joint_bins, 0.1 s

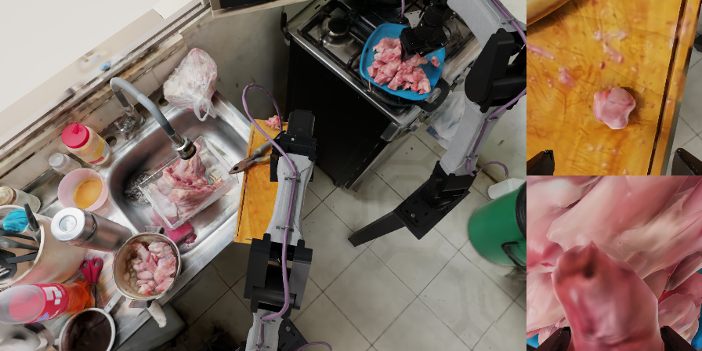R joints -32 117 103 -76 0 -7, 330 -515 263, -1 0 -100, -43 -90 0, 40. L joints -50 123 103 -62 -2 -9, 293 -30 227, 11 -9 -99, -65 -76 0, 53. Camera 114 193 1064, 25 -19 -95, -63 -77 -1

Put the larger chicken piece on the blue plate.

128 128 128 128 128 128 173 128 129 124 136 128 127 152
